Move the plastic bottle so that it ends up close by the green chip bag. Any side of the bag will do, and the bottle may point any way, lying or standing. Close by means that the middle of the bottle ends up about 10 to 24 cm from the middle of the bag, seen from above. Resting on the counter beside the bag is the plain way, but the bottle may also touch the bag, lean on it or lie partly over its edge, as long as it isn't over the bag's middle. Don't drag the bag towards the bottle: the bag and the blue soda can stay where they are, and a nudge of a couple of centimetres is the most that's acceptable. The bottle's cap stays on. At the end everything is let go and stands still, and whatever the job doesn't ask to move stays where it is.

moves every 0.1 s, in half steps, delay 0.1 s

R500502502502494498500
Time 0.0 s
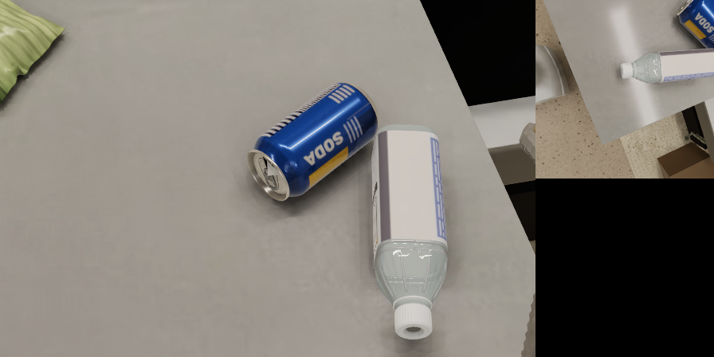C553 R542628325478596519486516402174e564590223

R499504504505488497500
R499508510511478491495
R498510512516470488494
R498510514520462487491
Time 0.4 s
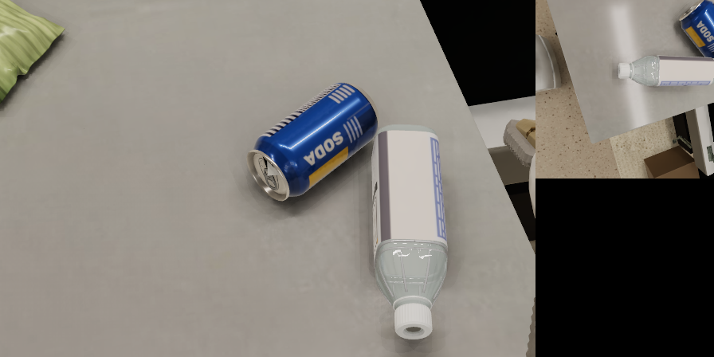C553 R542630327480595522502523403170e564590222

R498510516522458485494
R498512516523458483491
R498512516523456483493
R498512516523456483490
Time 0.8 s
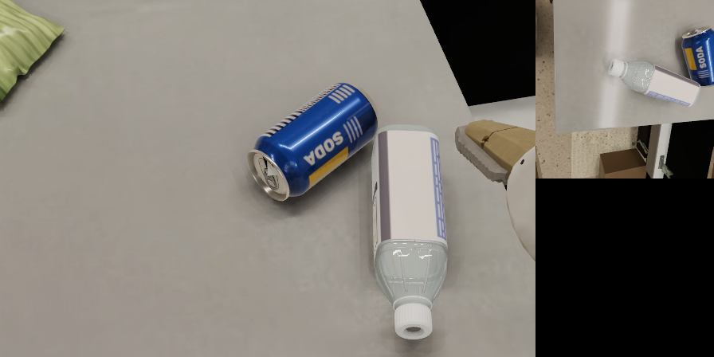C553 R541633331482593532537537414159e564590218

R500512516523456483494
R500512514523456483491
R500514514523458483494
R500514514522458485491
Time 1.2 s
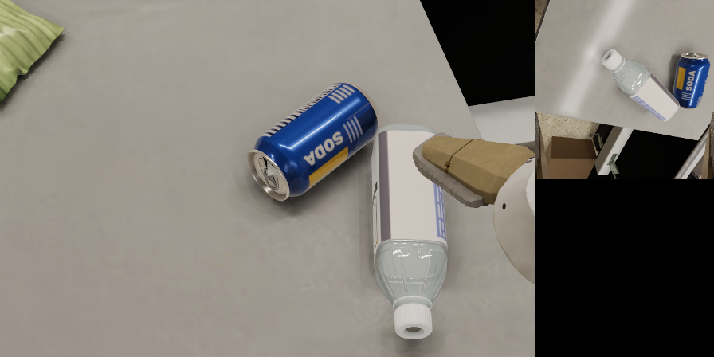C553 R540635335481589541567543439148e563589215

R500514514522456485494
R500514514522456485491
R500516514522458485493
R501516510520462487495
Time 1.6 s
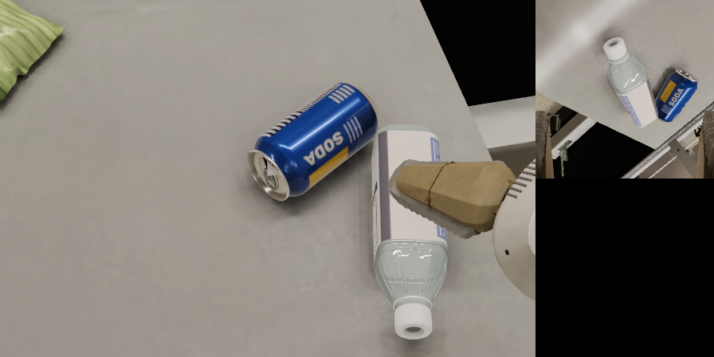C553 R539638339476584549587541473137e563589211

R501518508516466486500
R501514506511478491500
R501510504507486495500
R502506502502494498500
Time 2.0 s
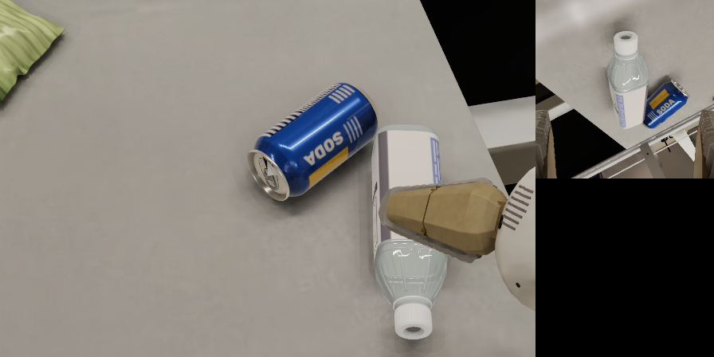C553 R539640341472581552593536494136e563590210

hold
hold
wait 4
R495512507
R492524515
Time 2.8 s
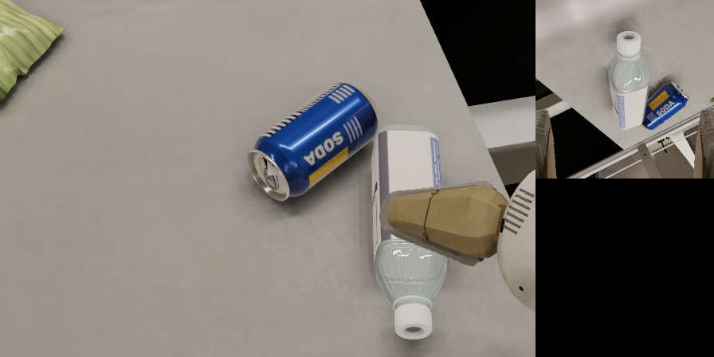C553 R539641341472581552593536494136e564590210

R484548528
R477562537
R474570541
R474570541
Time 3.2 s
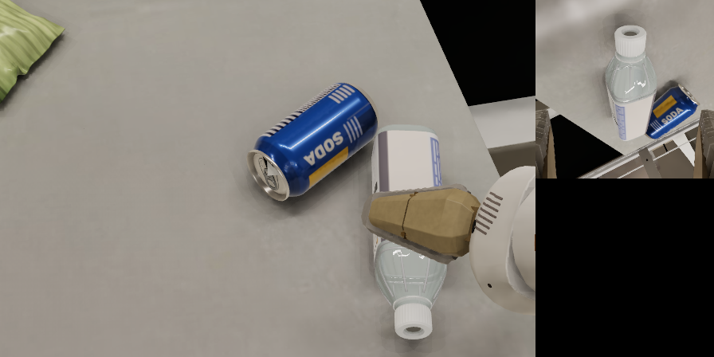C553 R535651348472580553593536493136e565591217

R477558533
R480546526
R485530518500498500474
R488524512500498500474
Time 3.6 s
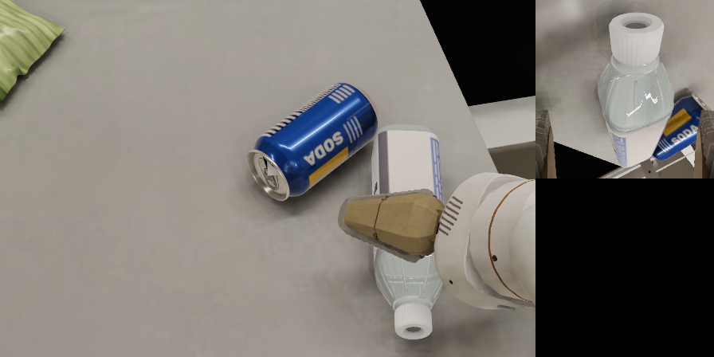C553 R532660354472581552593537494125e566592223

R493512507500498498460
R496506501500498498460
R496506499500498500460
R498504500500500500460
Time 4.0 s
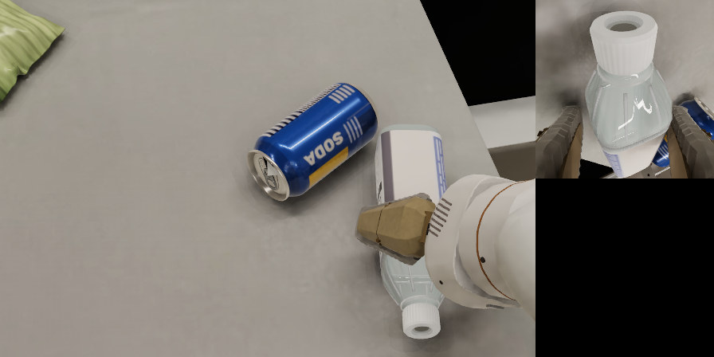C553 R531662354472580552593536495072e566592225

R500502500500500500460
R500502500500500500460
R500502500500500500460
hold
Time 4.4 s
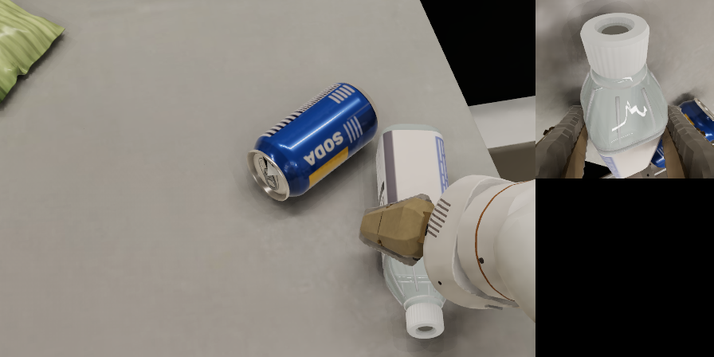C553 R531662355472580553593537494071e566592225

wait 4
R500486498
R500474498
R500438500
R497410504
R495396505
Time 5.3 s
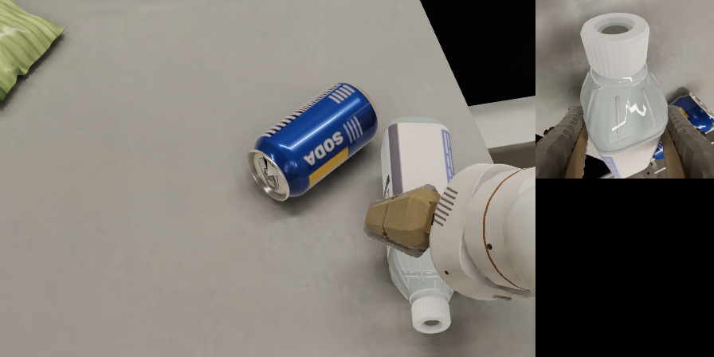C553 R532653354472581551593536493071e566592224

R493398505
R494420503
R494444503
R496470501
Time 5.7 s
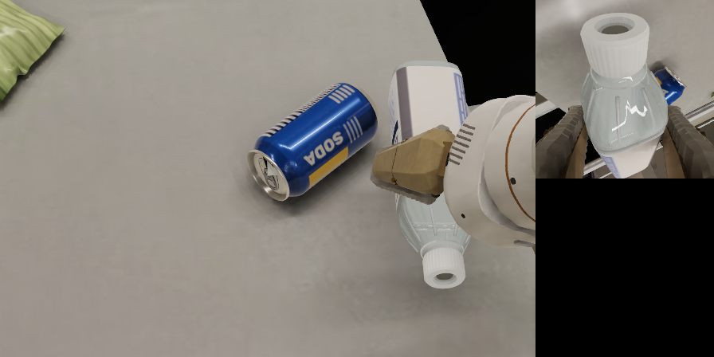C553 R532639354472581552593536494071e565591224

R496484501
R498490502
R498490502
R498490502
R498492500
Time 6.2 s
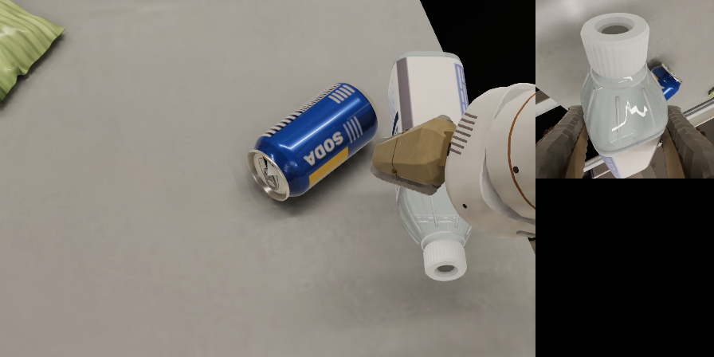C553 R531638354472581552593536494071e565591224

R498494500
R500496500
hold
hold
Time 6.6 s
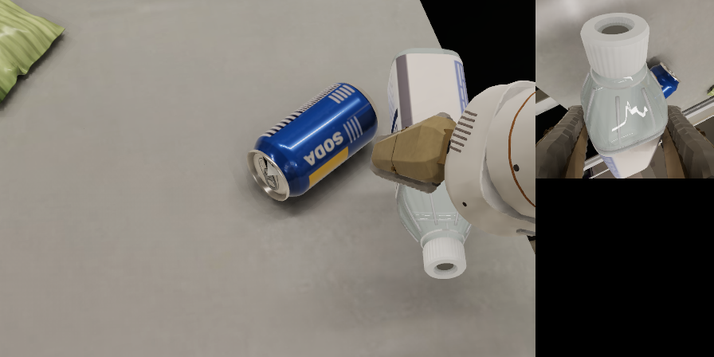C553 R531637354472580552593537494071e565591224

hold
R487494506
R476490511500502500490
R446486523500506498490
R423482532500510498490
R396482540500508500490
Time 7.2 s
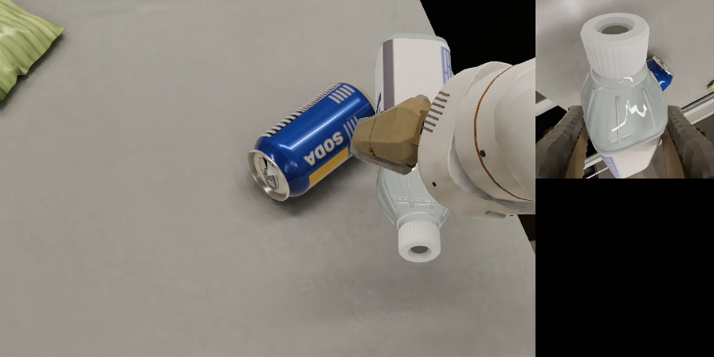C553 R526635358475580554592536489071e563591229

R383484544500508500490
R377494545498508498490
R372502547498508498490
R374512547500508500490
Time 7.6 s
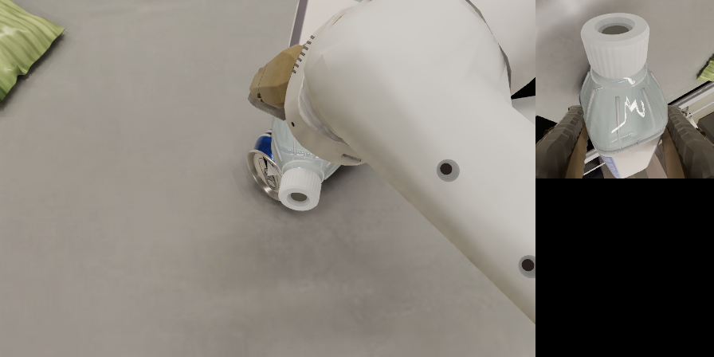C553 R503631367481581556591536479071e557592245

R376518547500508500490
R381528546498510498490
R379536544498510498490
R381552542498508500490
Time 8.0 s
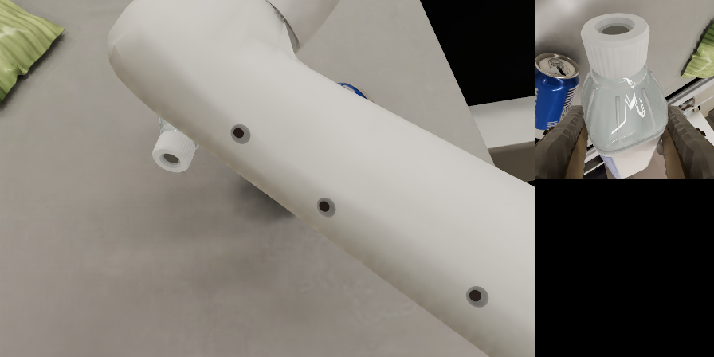C553 R481635377486580558588536470071e546594261

R387562541498508500490
R408578534498508498490
R419590527498506498490
R449584517
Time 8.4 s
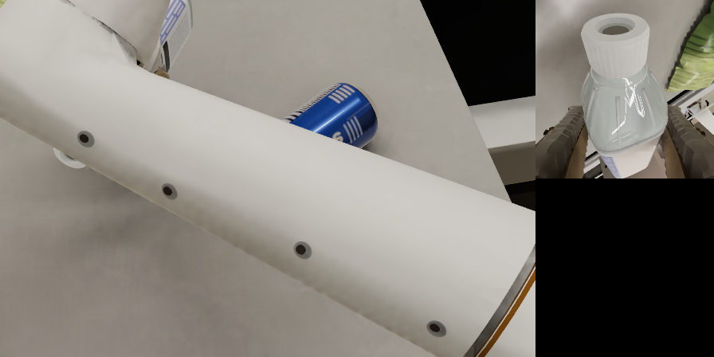C553 R463647384490580559586537464071e535598274

R468574510498502498490
R487554506
R490544503
R496530501
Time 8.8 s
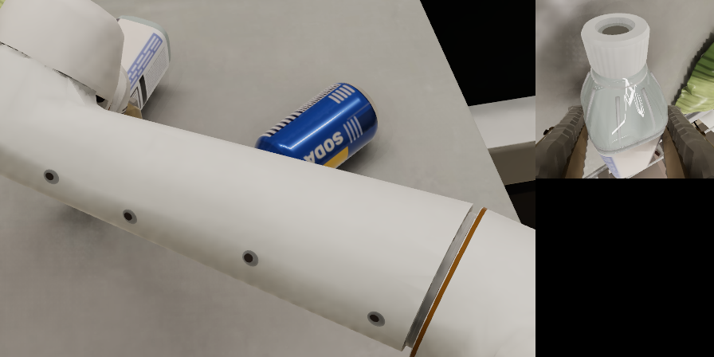C553 R459657385491581559585537463071e532600278

R500524500
R502518500
R502516500
R502510502
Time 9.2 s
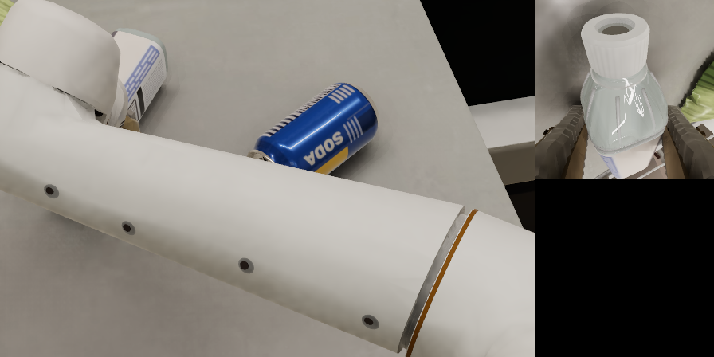C553 R458661385491581558586536463071e531600279

R504508503
R504506503
R504504501
R504504501
R502504500
R502504500
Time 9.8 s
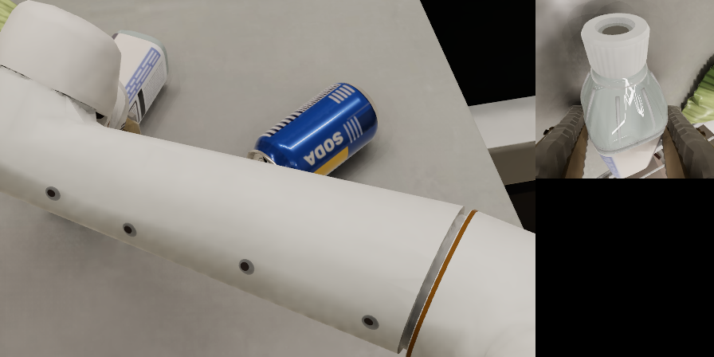C553 R458661385491581559586536463071e532600279

hold
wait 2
R500504500498502500530
R500502500500502500530
R500502500500500500525
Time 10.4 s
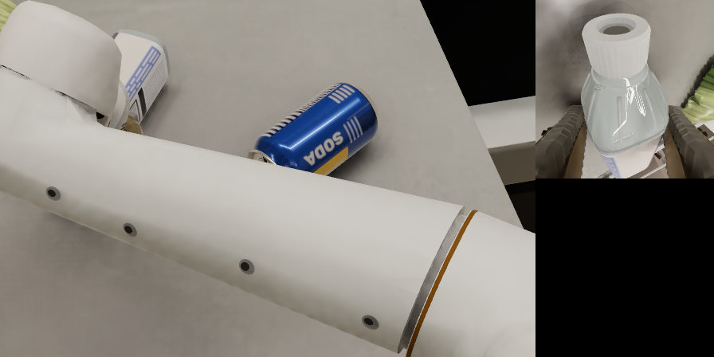C553 R458661386491580559585537463093e531600279

R500506498498500498507
R501506496
R500506498
R500506498
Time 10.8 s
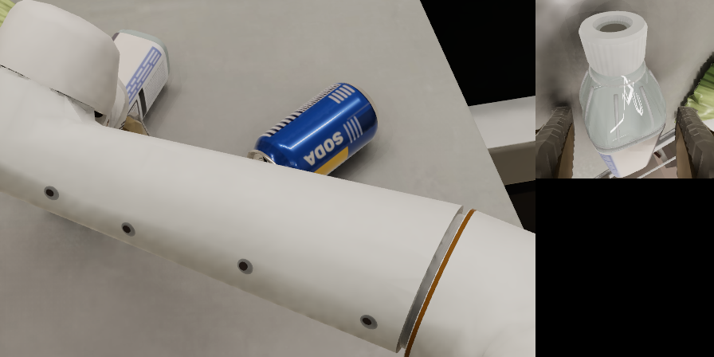C553 R459661386492580559586536463099e531600279

R501494490
R502484484
R503456466
R502430454
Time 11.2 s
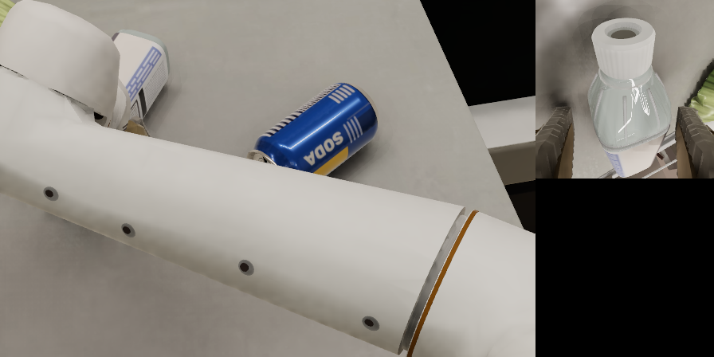C553 R460660382493582557586534461099e532599277

R504402442
R505392432
R503394436
R502404444
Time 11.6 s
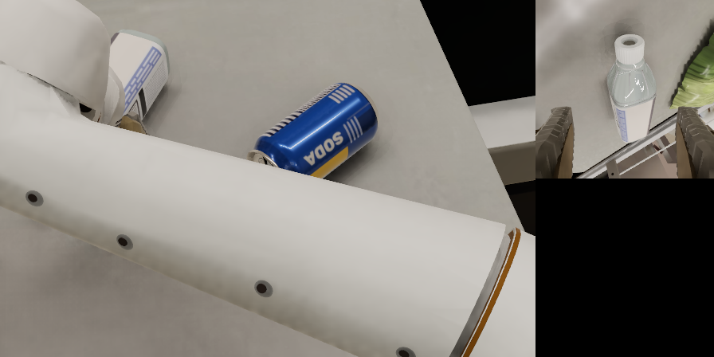C553 R462643370493582557586534461099e536595269

R502430460
R502450474
R500472488
R497482494
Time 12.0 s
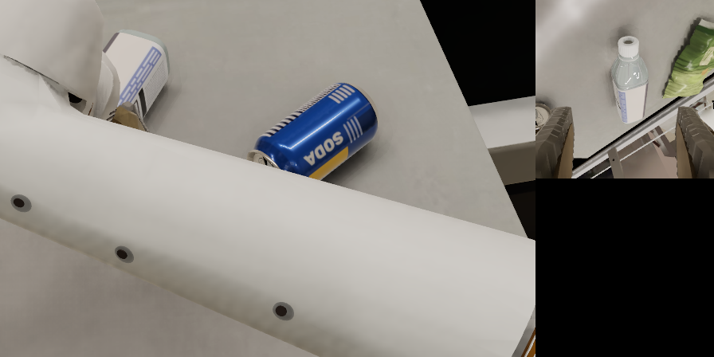C553 R463635365493581558586535462099e538593265

R494490497
R494490497
R496490497
R496490497
R496492497
R498496500
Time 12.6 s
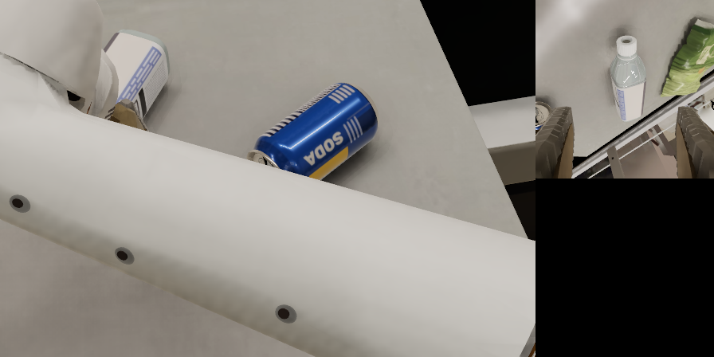C553 R463633364492581558586535462099e538593264

hold
hold
hold
hold
